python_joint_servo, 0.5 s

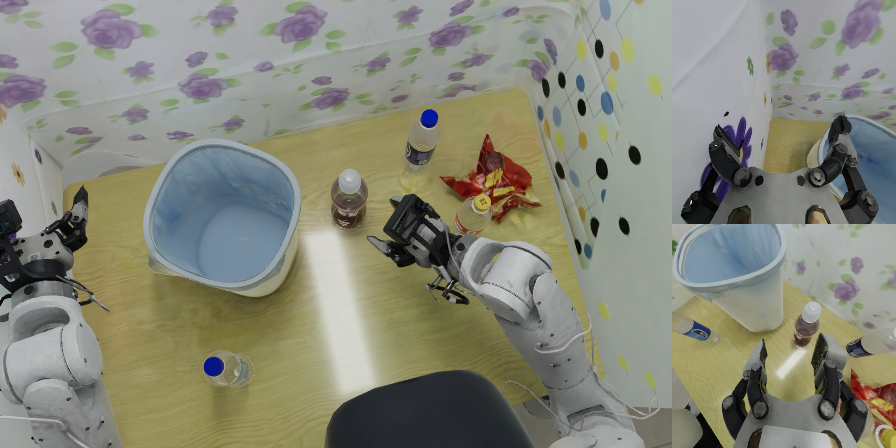R joints -77 -65 83 -130 -49 -13 65, 437 -109 290, 67 60 -44, 67 -75 -1, 67. L joints 58 -61 -99 -119 63 10 -71, 549 375 460, 96 7 -28, 8 -100 1, 120. Camera 197 38 1279, 25 -7 -97, -26 -96 0
right.servo_j([-1.351, -1.135, 1.453, -2.266, -0.854, -0.219, 1.140])
right.gripper.move(0.067)
left.servo_j([1.006, -1.067, -1.736, -2.080, 1.092, 0.179, -1.234])
left.gripper.move(0.120)

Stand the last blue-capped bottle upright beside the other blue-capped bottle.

right.servo_j([-1.300, -1.153, 1.481, -2.184, -0.936, -0.142, 1.131])
right.gripper.move(0.068)
